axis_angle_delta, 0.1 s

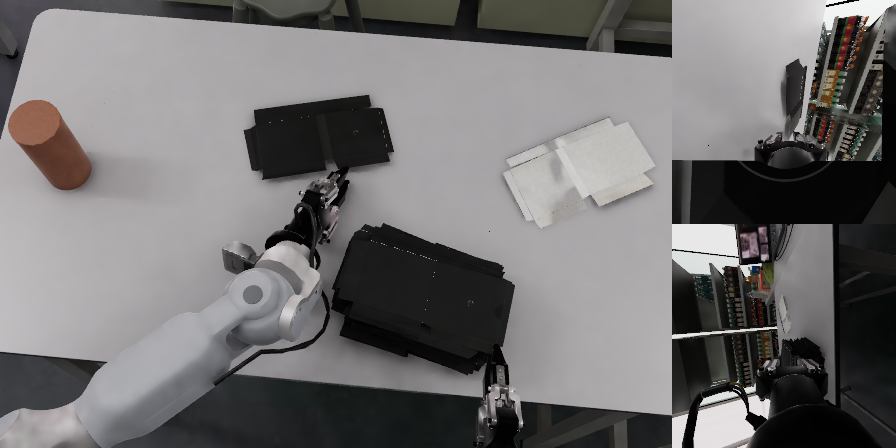R 377 -227 108, 97 6 -25, -26 5 -97, 29. L 642 1 24, 85 -31 -42, 46 9 88, 25. Camera 141 -54 1117, 36 5 -93, 14 -99 0

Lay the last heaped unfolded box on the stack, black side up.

right position: -1.8 -2.0 0.4; rotation: -0.78 0.63 -0.06 0.6; gripper: 2.9
left position: 0.2 0.3 0.3; rotation: 0.17 -0.89 0.43 0.6; gripper: 2.4
